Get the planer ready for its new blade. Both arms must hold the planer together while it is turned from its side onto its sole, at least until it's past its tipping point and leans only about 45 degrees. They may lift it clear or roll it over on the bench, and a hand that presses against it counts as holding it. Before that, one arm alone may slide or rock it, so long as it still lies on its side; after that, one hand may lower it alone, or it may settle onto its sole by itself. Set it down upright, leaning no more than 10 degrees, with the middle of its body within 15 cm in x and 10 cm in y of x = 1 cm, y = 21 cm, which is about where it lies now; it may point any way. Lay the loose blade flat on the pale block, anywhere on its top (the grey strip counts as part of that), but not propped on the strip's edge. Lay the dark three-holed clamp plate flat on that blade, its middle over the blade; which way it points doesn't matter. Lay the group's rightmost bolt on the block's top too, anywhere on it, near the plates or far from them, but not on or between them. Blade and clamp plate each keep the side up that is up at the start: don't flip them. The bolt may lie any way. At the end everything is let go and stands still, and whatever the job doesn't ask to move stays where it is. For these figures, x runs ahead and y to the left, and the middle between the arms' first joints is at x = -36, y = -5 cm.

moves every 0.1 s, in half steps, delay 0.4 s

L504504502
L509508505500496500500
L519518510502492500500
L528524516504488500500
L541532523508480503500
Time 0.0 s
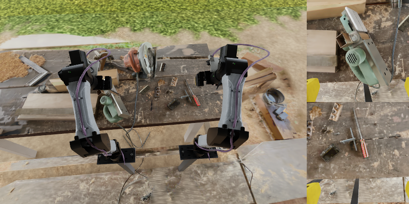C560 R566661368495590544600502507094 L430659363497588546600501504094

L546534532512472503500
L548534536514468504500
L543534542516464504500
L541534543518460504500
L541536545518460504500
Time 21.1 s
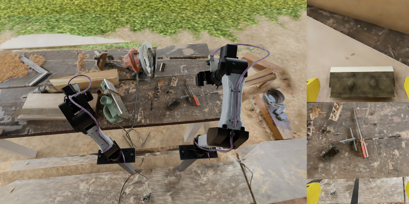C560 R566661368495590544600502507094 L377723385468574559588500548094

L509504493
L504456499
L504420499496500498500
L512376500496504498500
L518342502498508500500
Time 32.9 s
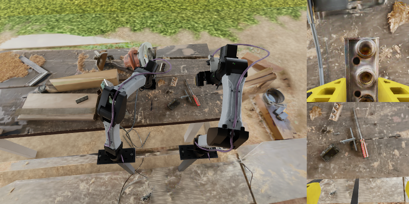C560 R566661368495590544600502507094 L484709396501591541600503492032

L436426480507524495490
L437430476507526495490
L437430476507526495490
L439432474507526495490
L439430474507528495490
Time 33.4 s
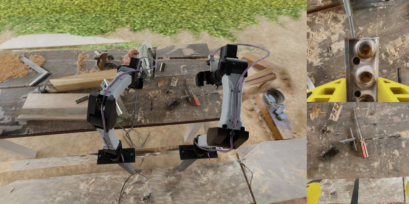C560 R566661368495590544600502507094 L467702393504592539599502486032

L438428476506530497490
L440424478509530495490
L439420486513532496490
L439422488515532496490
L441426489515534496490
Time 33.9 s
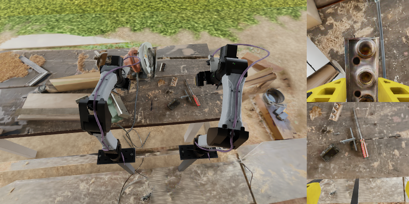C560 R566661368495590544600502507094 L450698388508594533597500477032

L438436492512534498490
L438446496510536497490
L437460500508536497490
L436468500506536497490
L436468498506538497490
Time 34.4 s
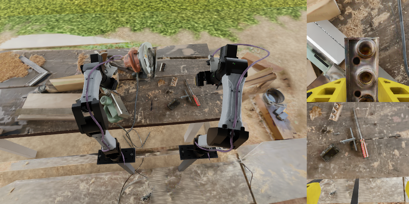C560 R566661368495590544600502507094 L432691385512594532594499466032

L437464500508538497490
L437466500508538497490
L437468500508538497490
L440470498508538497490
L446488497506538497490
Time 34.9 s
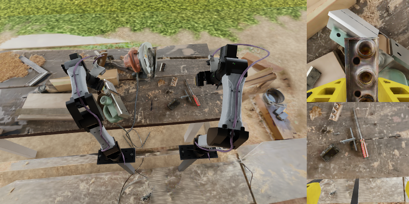C560 R566661368495590544600502507094 L414691384516595527588498453032

L450502498506540497490
L460510499507538495490
L461520503506538497490
L463526503508536497490
L463530507510536497490
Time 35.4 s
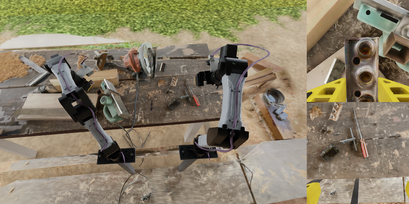C560 R566661368495590544600502507094 L397693384520595523579498439032

L461532507510536499490
L456532511510534499490
L460526511510532501490
L470512510510526501490
L481506506508522501490
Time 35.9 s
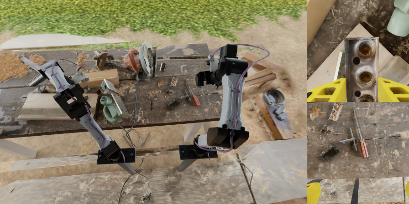C560 R566661368495590544600502507094 L386705383525595516566495425032

L485500506508520501490
L487498506506516501490
L487498504506514501490
L494492503504510500490
L496488503506508501490
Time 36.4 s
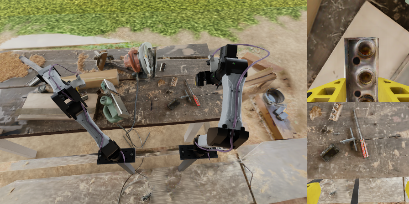C560 R566661368495590544600502507094 L379715384527595514554497416032

L497488506506506501490
L497490508506506499490
L495496507506506499490
L495494507506504499490
L497486508506504501490
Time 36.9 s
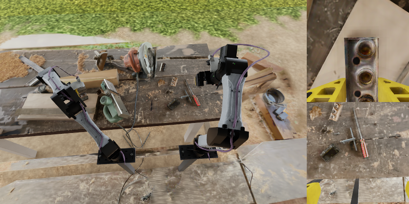C560 R566661368495590544600502507094 L376718384527596512550497413032

L499480508508502501490
L501478508506502501490
L503480508506502499490
L505478507506502499490
L505478507506502499490
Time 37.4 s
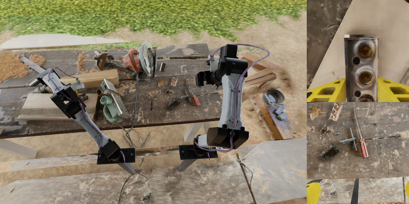C560 R566661368495590544600502507094 L375721383527596511548496412032

L505478507
L505478507
L505478507
L505480507
L505482505
L506486503
L506488503
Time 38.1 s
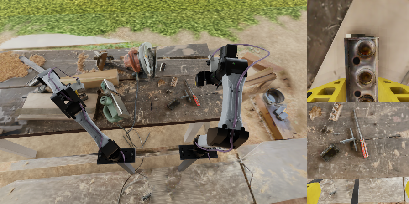C560 R566661368495590544600502507094 L375721384527596512547498412032

L504492502
L502494500
L500496500
hold
hold
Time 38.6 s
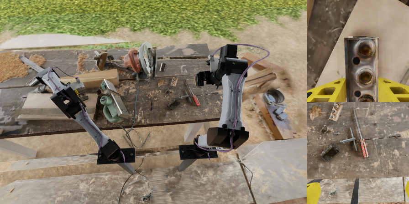C560 R566661368495590544600502507094 L375719384528595513547498412032

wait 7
L500510500
L500526500
L500536500
L496542503
L493534507
L491528509
L493520509503500504520
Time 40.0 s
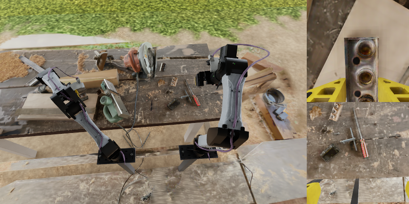C560 R566661368495590544600502507094 L377721384529595512547497412032

L493514507502500502520
L495512505502500502518
L496508503
L496508503
L498508504
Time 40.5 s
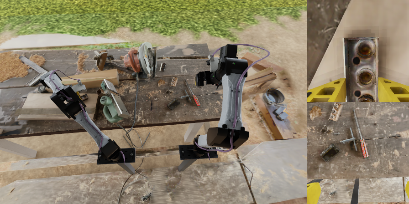C560 R566661368495590544600502507094 L376725384529595513547498412050

L498500504
L498490502
L502470500
L504450500
L524418499500494500500
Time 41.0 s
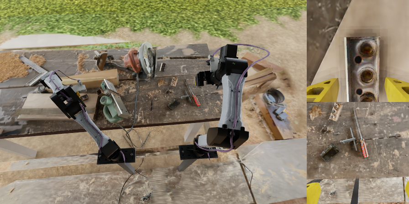C560 R566661368495590544600502507094 L376725384528595514547499412051

L549398498498488498500
L579388494497482496500
L603392497497478494500
L618404495495476491500
L616418494495472489500
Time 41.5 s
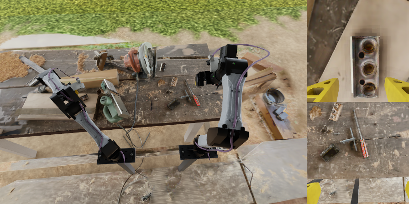C560 R566661368495590544600502507094 L376716384526595516549501413051

L609426496495472489495
L607430497493472489495
L603452499493474491494
L601472499493478491500
L589492497493480491500
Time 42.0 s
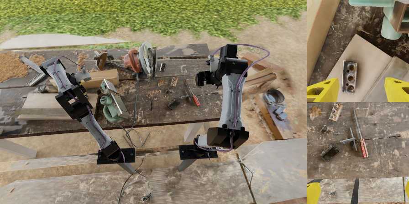C560 R566661368495590544600502507094 L397694385524595521558504418049

L580500506497482494500
L579504514500482496500
L581504516502484498500
L584504521502486498494
L580504522504488500494
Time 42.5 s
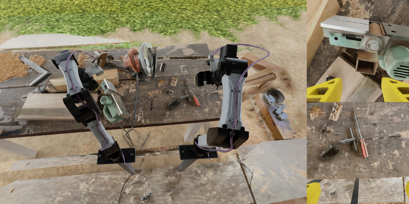C560 R566661368495590544600502507094 L417686383525594521565499424043

L578508522502488500500
L576518522502490500500
L574522523502490502500
L571526525503490504500
L571528529505492505495
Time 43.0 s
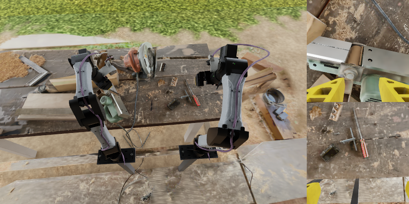C560 R566661368495590544600502507094 L436686384527594521567497426038

L571530531505494505495
L568530533505496505500
L570530535508498503500
L572534535506498503500
L572540535506500503500
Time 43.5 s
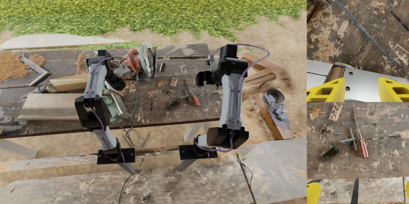C560 R566661368495590544600502507094 L454690384529594520566496425033

L576542538503502504500
L576552538501504504500
L576556538501504504500
L578552538503506504500
L580548538504508502500
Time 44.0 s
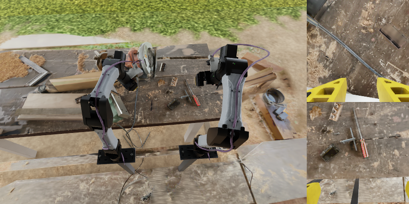C560 R566661368495590544600502507094 L470693386531593522562498422033

L580548538504510502500
L581544542506510503500
L585538545508512501500
L587536545508514501500
L587540543508516501500
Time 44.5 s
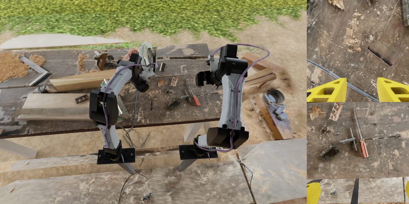C560 R566661368495590544600502507094 L487701388533593517554496416033

L588544539506516501500
L588544535506518501500
L590544536506520501500
L591542534506520501500
L583542529506520501500
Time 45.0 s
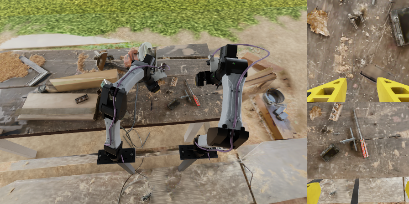C560 R566661368495590544600502507094 L503707392535593514544497410033

L564540522504516500500
L552538517502514500500
L546536516500514500500
L544534516500512502500
L541536511500512502500
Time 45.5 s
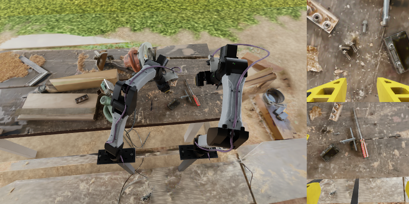C560 R566661368495590544600502507094 L519711395537592512533499405033

L533538506498510504500
L528536505498508502500
L525536507498508502500
L525536507498508502500
L529534508500508502500
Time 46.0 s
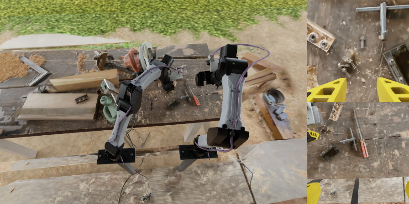C560 R566661368495590544600502507094 L526713397539592510527499404033

L528534505500508502500
L522534503498506504500
L516532504
L511532505
L509532505
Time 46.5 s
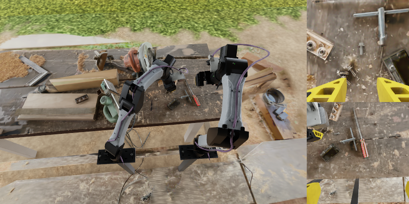C560 R566661368495590544600502507094 L529714398540591509523499403033

L509532505
L507528505
L506518503
L505502505
L503494504
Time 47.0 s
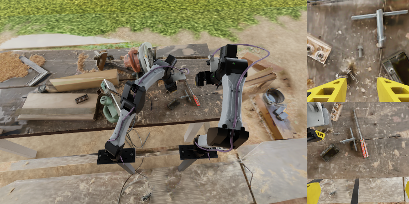C560 R566661368495590544600502507094 L530716398539592508522499403033

L501494504
hold
hold
L511508505
L521518507
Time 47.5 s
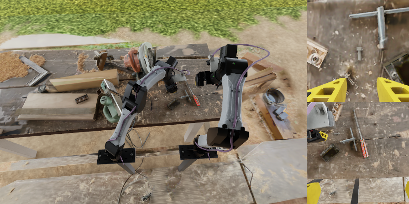C560 R566661368495590544600502507094 L530718398538592506521498402033

L531532510504500500500
L531544508
L525544507
L521536511
L514526514502494500500
L512520514502494500500
L511518511502494500500
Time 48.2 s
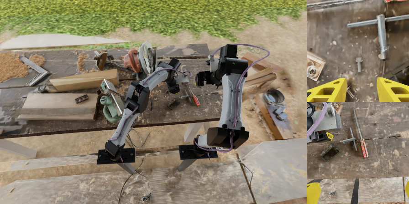C560 R566661368495590544600502507094 L536723398539592506519499402033

L509520509502494502500
L505524507
L503524506
L499520506
L497516506
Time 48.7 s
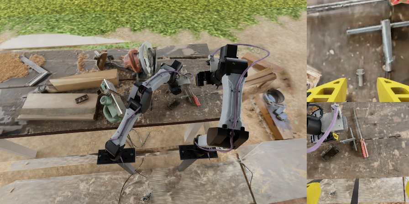C560 R566661368495590544600502507094 L539727399539592508519500402033

L498514504
L496514501
L494514501
L494514501
L496514501
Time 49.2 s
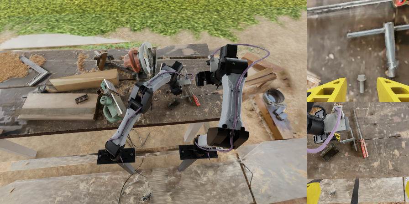C560 R566661368495590544600502507094 L540728400539591509519501402033

L496514500
L496510500
hold
hold
hold
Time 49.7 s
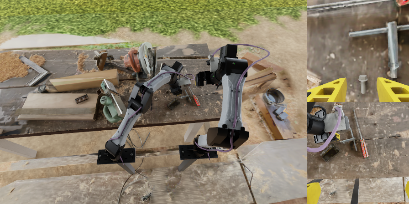C560 R566661368495590544600502507094 L539730400538592509521501402033

L499502496
L497506494
L497510494
L500506498
L504500502
L505496505
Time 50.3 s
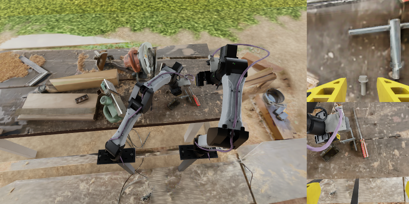C560 R566661368495590544600502507094 L539732400537592508522500402033

L502500502
L500506498
L499510496
L499510496
L499510496
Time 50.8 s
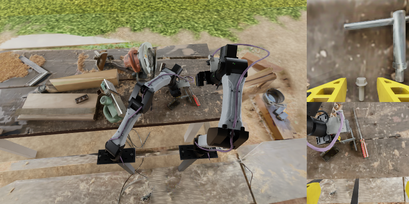C560 R566661368495590544600502507094 L539734400538592508522500402033

L499510496
L497510496
L497510496
L497510496
L497510496
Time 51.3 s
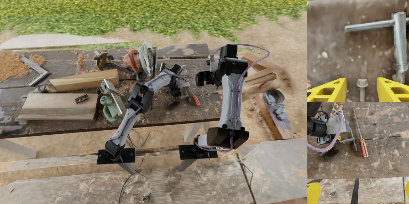C560 R566661368495590544600502507094 L539734400538592509522501402033

L497510496
L497510496
L497510496
L497510496
L497510496
L497510496
L497510496498500502467
L497510496498500500467
L494508497500500502487
L494510499500500504495
L494510499500500504495
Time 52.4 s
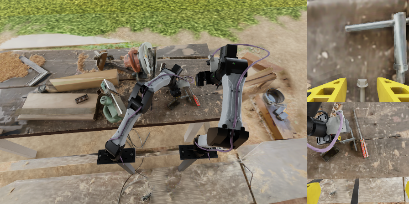C560 R566661368495590544600502507094 L539734399539592509521500402013

L494508499500500504495
L494508499
L494508499
L494508499
L494508499
L496508498
L496508498
L496508498
L494508499
L496508498
L496506498
L496506498
L496506498
L496506498
L496500498
L496492498498500500495
L496454500501500494495
L498418500501500488495
L500376498504500480495
L498336498505500474495
L504338502507500473495
L513352510512500471495
L507360507512500471495
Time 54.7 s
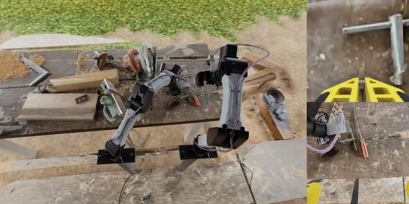C560 R566661368495590544600502507094 L538734398538592507521499402006

L496364503511498473495
L466364498509494475495
L444366497511490475495
L438374496511488477495
L437384500513486477495
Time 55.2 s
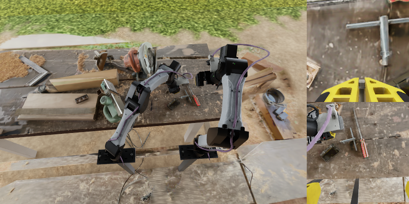C560 R566661368495590544600502507094 L535724398541591508523498403006

L441390503515486478495
L441396501515486478495
L437396502515486478495
L437396504517486480495
L435398502517486480495
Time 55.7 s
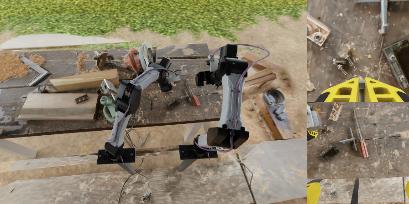C560 R566661368495590544600502507094 L519716395539591510532497405006

L436400500516488482495
L434402496516488482495
L434406496516488484495
L431410491514488484495
L429412489514490486495
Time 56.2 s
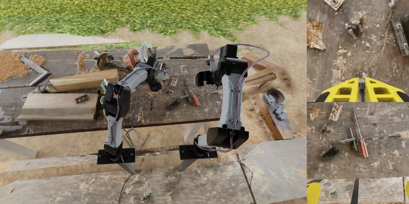C560 R566661368495590544600502507094 L502710393538591515543497410006

L429416487514490486495
L429416485514490486495
L432418483514492486495
L434418484514492488495
L434420482514492488495
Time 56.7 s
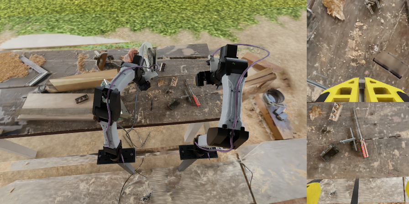C560 R566661368495590544600502507094 L484705392535591521553499415006

L432422479514492488495
L432424479514492488495
L432424479514492488495
L434424480514492488495
L436424482515492490495
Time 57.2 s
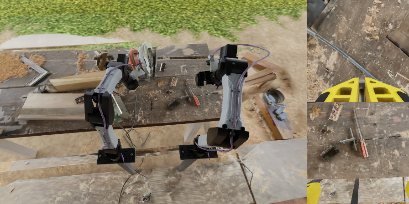C560 R566661368495590544600502507094 L466700390532592524562499422006

L436420484517492490495
L435416488519492490495
L435412492521492491495
L434416496521492493495
L434424498521492493495
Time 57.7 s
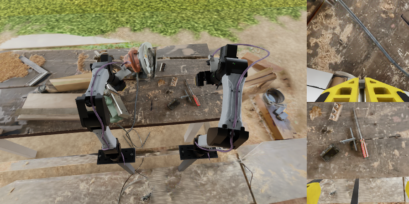C560 R566661368495590544600502507094 L448698387529593524571496429006

L434432498519492492495
L432442499519492492495
L431450503517492494495
L433454506515492494495
L433458508517492494495
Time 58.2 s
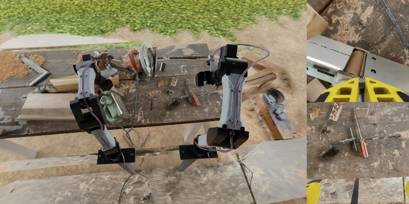C560 R566661368495590544600502507094 L430692385525592529578499437006

L431460507517492494495
L431462505517492496495
L432470510517490496495
L434480510519490496495
L436486510518490498495
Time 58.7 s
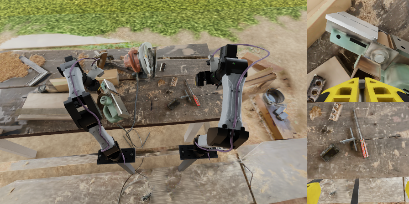C560 R566661368495590544600502507094 L412693384522593530584498445006

L434490516518490498495
L431492522520488501495
L426492525522488503495
L424494525522488505495
L420492526522488505495
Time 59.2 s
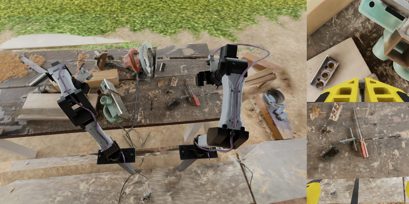C560 R566661368495590544600502507094 L397699381521594529589495454006

L418492526521488507495
L416492526521486507495
L416494524519486506495
L416494524519486508495
L418492524519486508495
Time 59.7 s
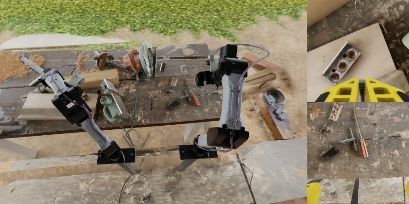C560 R566661368495590544600502507094 L382709381518594530593494463006

L427488521517488508495
L435482522517488508495
L443476523517490508495
L453472520517490508495
L459468521517492506495
